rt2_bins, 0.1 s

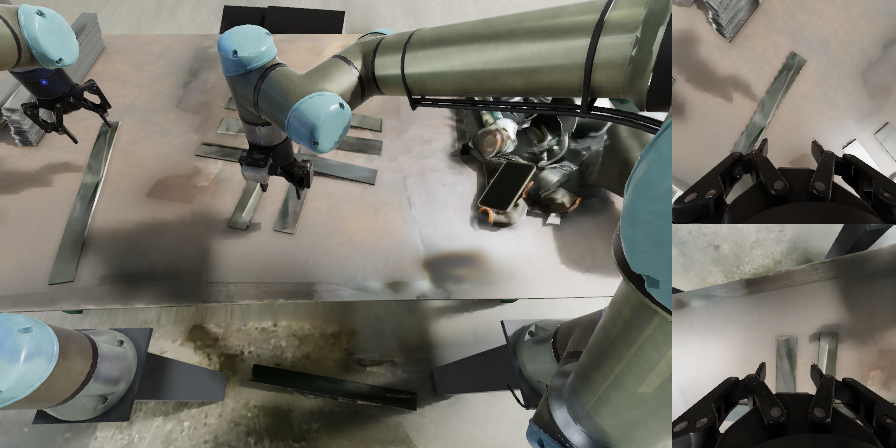R 342 96 112, 0 0 -100, 22 98 0, 73. L 497 541 138, -1 0 -100, 60 -80 0, 72. Camera -58 -3 655, 50 -2 -87, -2 -100 1

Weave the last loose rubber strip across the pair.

0 128 128 128 128 128 128 42 132 141 131 128 128 105 44
